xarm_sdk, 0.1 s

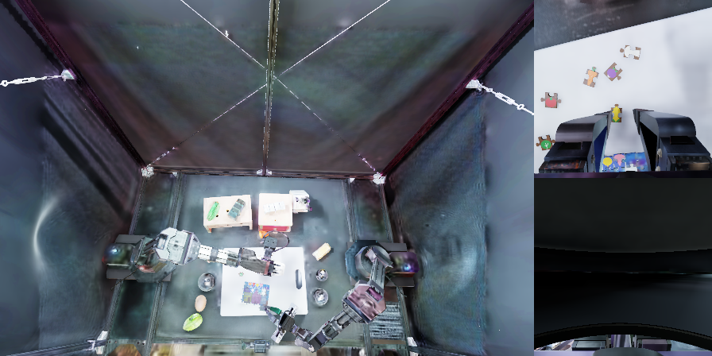R -189 -23 20, 53 78 -34, -83 56 -1, 0. L -31 -15 43, 15 -7 -99, -20 -98 4, 20. Camera -205 19 1252, 44 -2 -90, 2 -100 4
right.set_servo_cartesian([-188.8, -23.1, 20.2, -178.4, 69.9, -122.4])
right.set_gripper_position(0)
left.set_servo_cartesian([-31.5, -15.4, 42.9, 177.8, -9.0, -11.0])
left.set_gripper_position(277)

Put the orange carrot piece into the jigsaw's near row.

right.set_servo_cartesian([-187.7, -25.3, 16.2, -177.9, 69.2, -122.2])
left.set_servo_cartesian([-28.6, -12.0, 42.8, 178.3, -9.3, -25.8])
left.set_gripper_position(285)
